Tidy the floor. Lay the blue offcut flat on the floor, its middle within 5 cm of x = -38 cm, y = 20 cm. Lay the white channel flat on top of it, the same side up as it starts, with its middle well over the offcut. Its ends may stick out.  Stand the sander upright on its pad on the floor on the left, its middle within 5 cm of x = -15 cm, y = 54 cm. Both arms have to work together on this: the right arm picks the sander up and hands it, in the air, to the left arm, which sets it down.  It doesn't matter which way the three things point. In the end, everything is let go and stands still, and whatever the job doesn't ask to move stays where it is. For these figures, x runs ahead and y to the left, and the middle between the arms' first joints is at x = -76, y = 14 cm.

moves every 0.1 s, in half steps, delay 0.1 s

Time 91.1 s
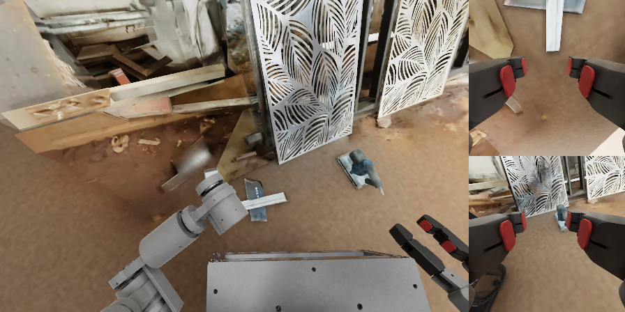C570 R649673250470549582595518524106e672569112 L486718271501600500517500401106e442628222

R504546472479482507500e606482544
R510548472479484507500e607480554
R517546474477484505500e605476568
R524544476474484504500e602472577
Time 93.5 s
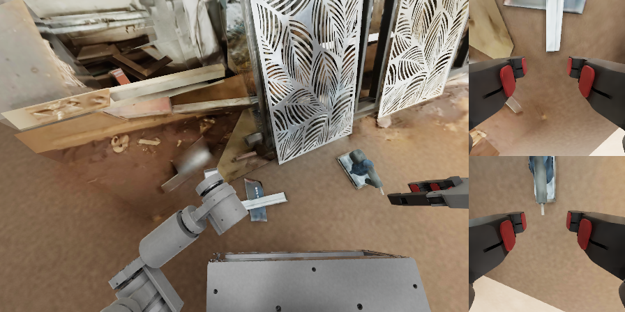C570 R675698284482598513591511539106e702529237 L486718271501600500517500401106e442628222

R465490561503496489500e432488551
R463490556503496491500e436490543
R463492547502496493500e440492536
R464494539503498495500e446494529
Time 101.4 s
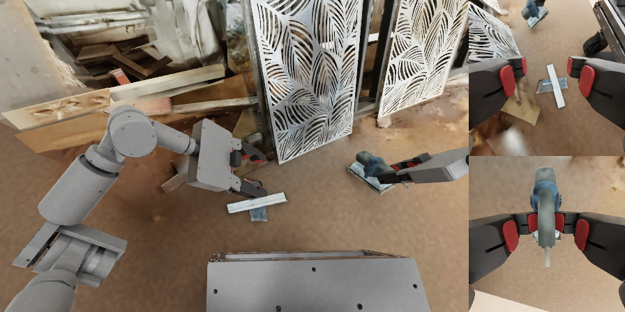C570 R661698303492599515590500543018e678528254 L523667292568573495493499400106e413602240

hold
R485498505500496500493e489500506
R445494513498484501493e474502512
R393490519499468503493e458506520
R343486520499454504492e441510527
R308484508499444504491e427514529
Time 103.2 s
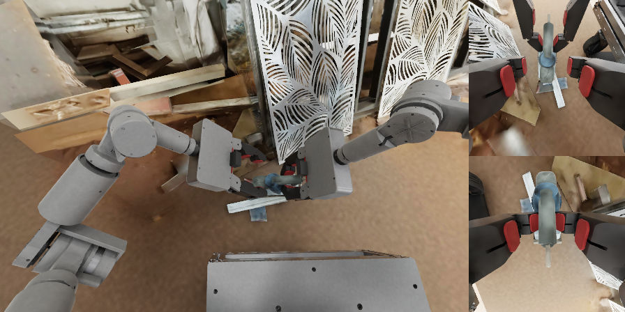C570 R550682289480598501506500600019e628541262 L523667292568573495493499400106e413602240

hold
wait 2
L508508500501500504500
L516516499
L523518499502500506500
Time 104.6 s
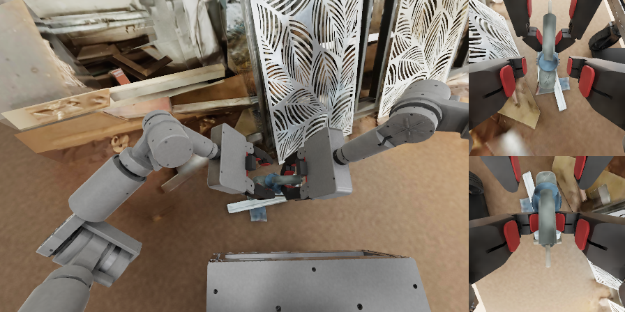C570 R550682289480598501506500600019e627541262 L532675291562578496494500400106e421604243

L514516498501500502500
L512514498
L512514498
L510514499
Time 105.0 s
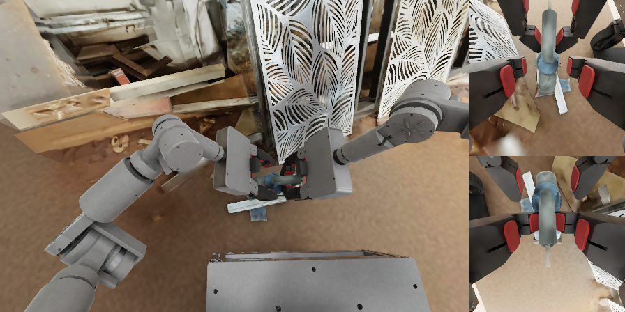C570 R550682289480598501506500600019e627541262 L535679291562579496494500400106e423605243

L510512499
L509510501
L508508500
L506508500
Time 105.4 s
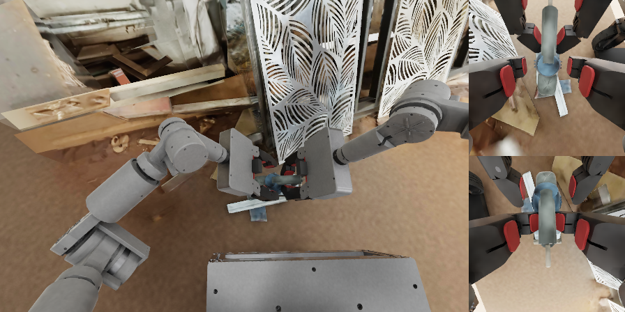C570 R550682289480598501506500600019e627541262 L537681291562579496494500400106e425606243

L506508498
L506506498
L506504498
L504504501
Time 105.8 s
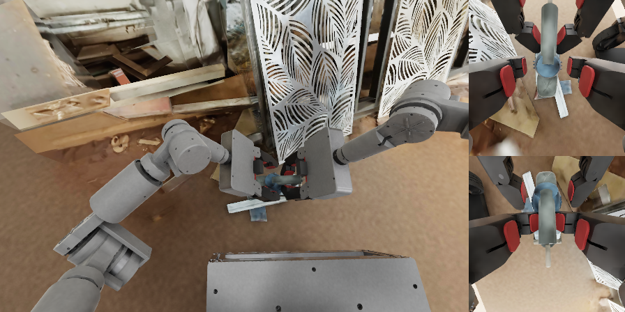C570 R550682289480598501506500600019e627541262 L538682291562579496494500400106e426607243

L503506501
L504506501
L504504499
L504504499
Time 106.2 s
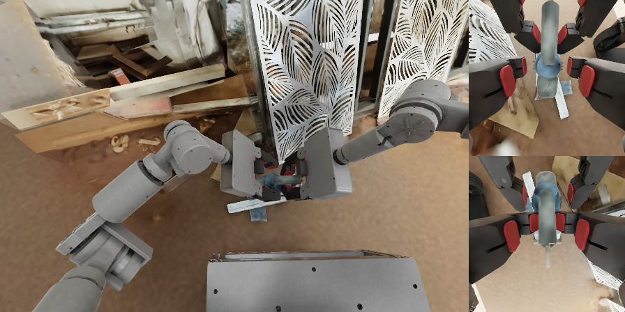C570 R550682289480598501506500600019e627541262 L538683291562579496494500400106e426607243

L502504499
L504504499
L504504501
L504504501
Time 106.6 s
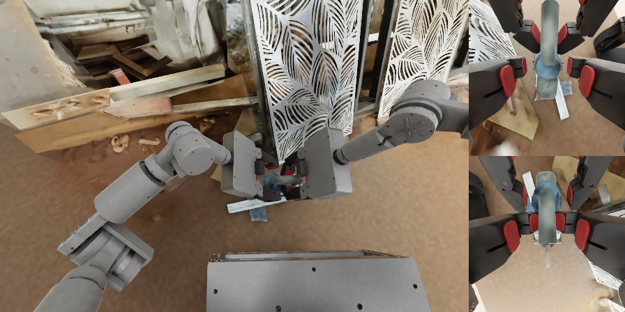C570 R550682289480598501506500600019e627541262 L539684291562579496494500400106e427607243

L502504499
L502504499
L504504499
L504504501
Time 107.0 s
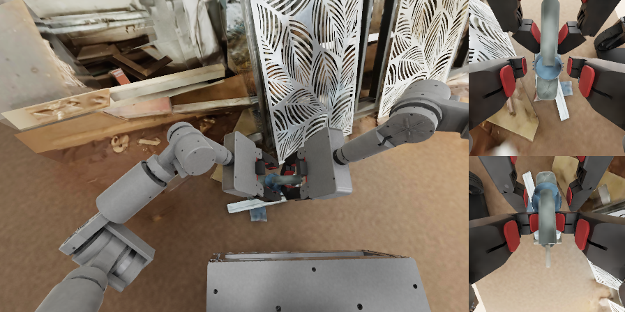C570 R550682289480598501506500600019e627541262 L540685291562579496494500400106e427608243

hold
L500500500500500500460
L500500500500500500460
L500500500500500500460
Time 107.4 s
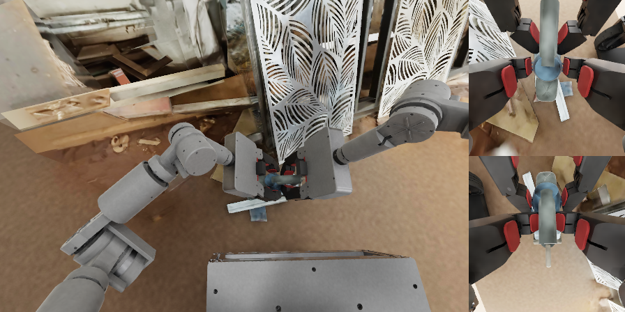C570 R549682289479598501506500600019e627541262 L540686290562579496494499400067e428608243

L500500500500500500460
L500500500500500500460
L500500500500500500460
L500500500500500500460
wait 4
R500500500500500500540
R500498500500500500540
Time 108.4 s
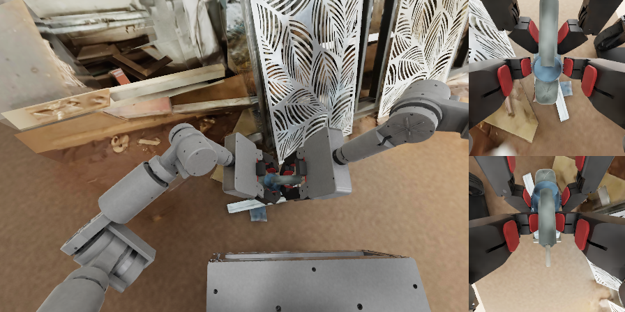C570 R549681289479598501506500600018e627541262 L540686290561579495494499400059e428608243

R500500500500500500540
R500500500500500500540
R500500500500500500540
R500500500500500500525
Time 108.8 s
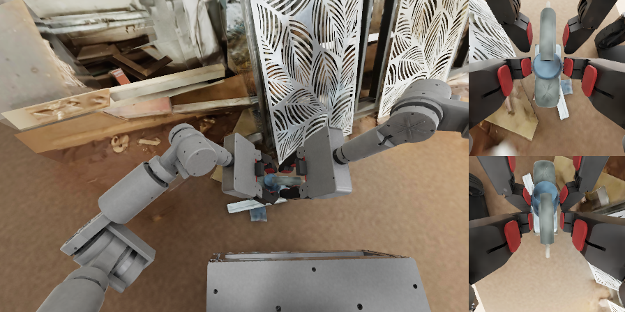C570 R549681290479598501506500600089e627541262 L539688290560580495494499400058e428608243

R501500497500500500510
hold
hold
hold
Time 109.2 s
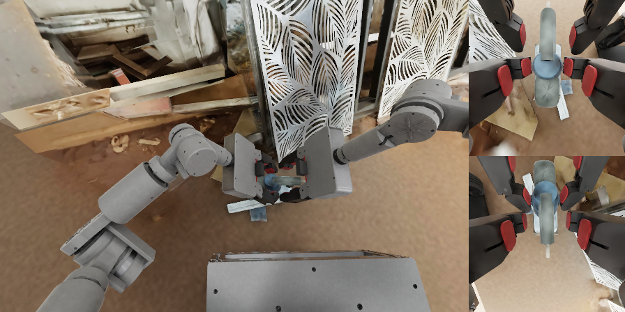C570 R549681290479598501506500600106e628540262 L539687290561579495494499400058e428608243

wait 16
R513478500
R527456500
R544436501
R554426498
R563420499
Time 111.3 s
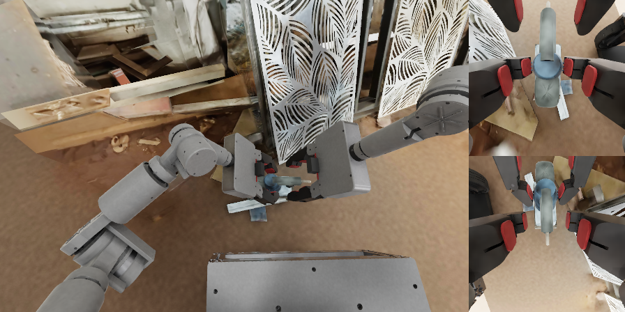C570 R556671289479598501506500600106e635533261 L539687290561579495494499400058e428608243

R566420498
R569426499
R569432499
R540462500
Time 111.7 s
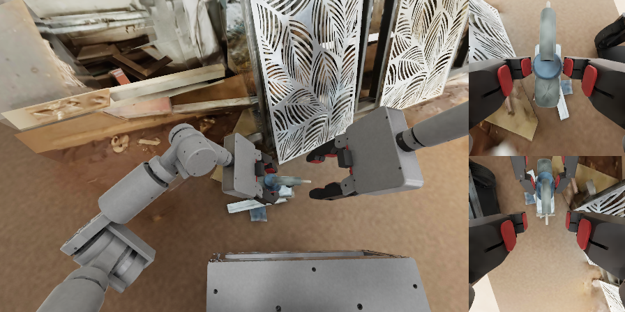C570 R568657289479598501506500600106e647522258 L539687290561579495494499400058e428608243

R511488501
hold
hold
hold
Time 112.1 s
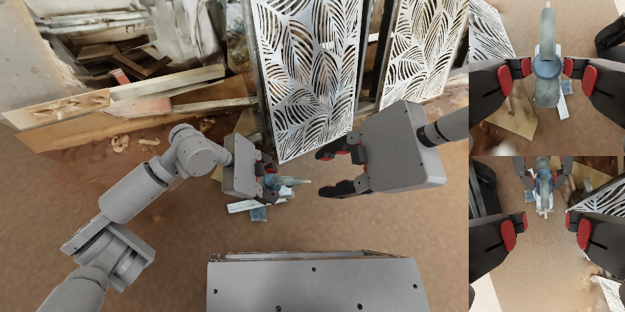C570 R574652289479598502507499600106e652518256 L539687290561579495494499400058e428608243

hold
L495502504501498502490e500500500
L481508519497490505490e498506494
L458516539495476506490e494512487
L432524557495464510490e487518479
L409530571493456513490e488520476
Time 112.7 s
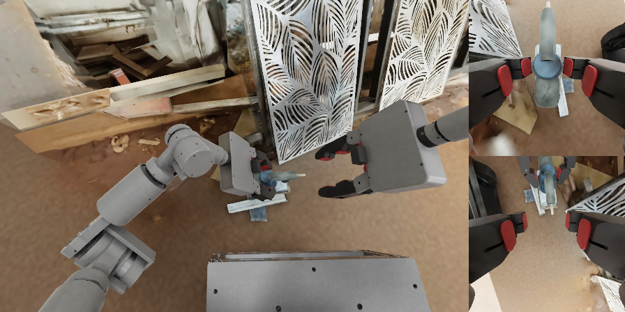C570 R574652289479598502507499600106e652518256 L533689295558581501506497400058e427610241

L389532579492448513490e489522472
L365534584492438513490e485526467
L346532582492432513490e484526463
L329530577492428515490e486526462
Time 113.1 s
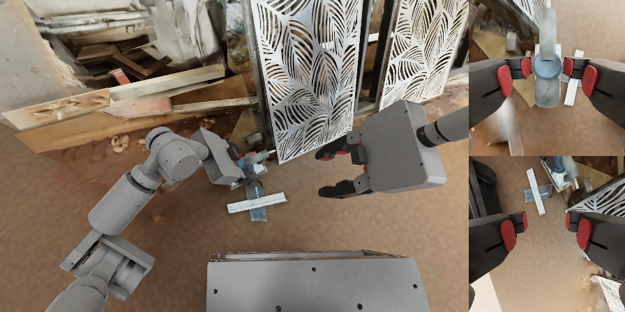C570 R574652289479598502507499600106e652518256 L509695312546587518546493412058e424615235

L320524567493428513490e486524462
L318518553497428511490e485522461
L322512539499432511490e486520462
L336508526500440508490e487516466
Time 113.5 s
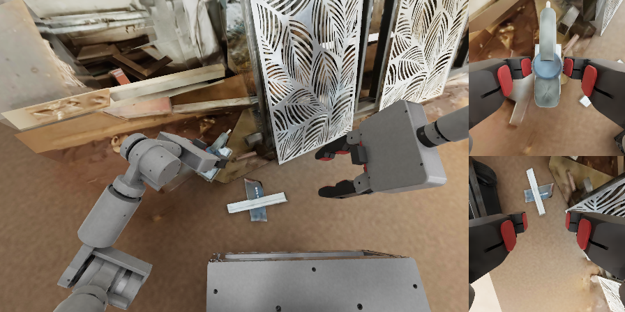C570 R574652289479598502507499600106e652518256 L473700325525591533585496447058e421619227

L360502515502450506490e489514472
L393500506502462506490e493510479
L436500503501478504490e497504490
L473500502501492502490e499502496
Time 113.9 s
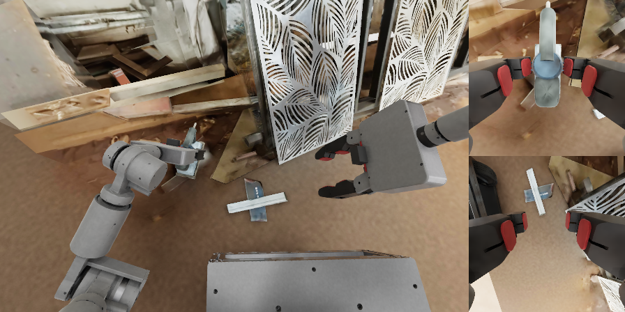C570 R574652289479598502507499600106e652518256 L448700328509591540597500478059e420622222

L494500500
hold
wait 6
L501530502497500499490e504502501
L501590502494500500490e512506498
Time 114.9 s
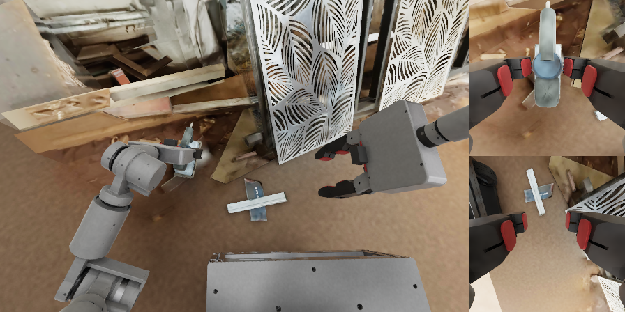C570 R574652289479598502507499600106e652518256 L446701328508591540598500480059e420622222

L499602498492500500490e514508498
L499554496e508504498
L502512499
hold
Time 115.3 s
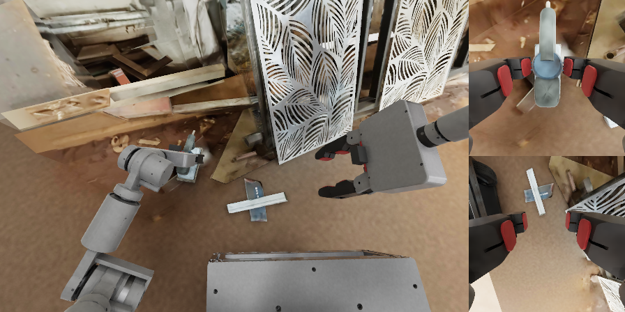C570 R574652289479598502507499600106e652518256 L445716328508593536598499480059e422623221

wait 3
L500502500
L500504500
L500504500
L500504500
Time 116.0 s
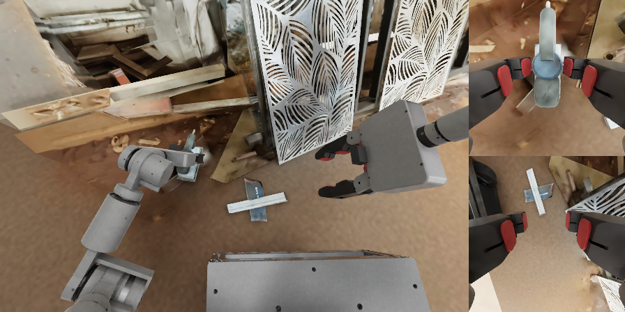C570 R574652289479598502507499600106e652518256 L446716328508593536598499480059e422623221

L500506500
L501506502
L500506500
L500504500
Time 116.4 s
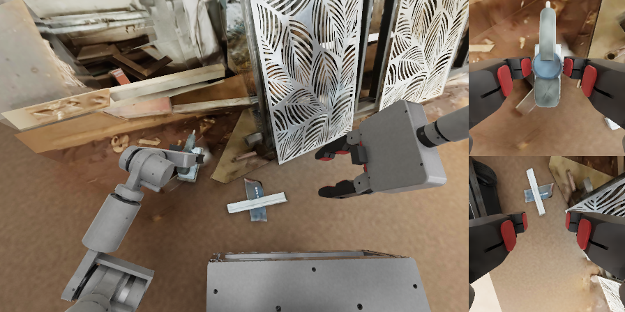C570 R574652289479598502507499600106e652518256 L446717328508593536598499480059e422623221

hold
L500504500
L500504500
L500504500
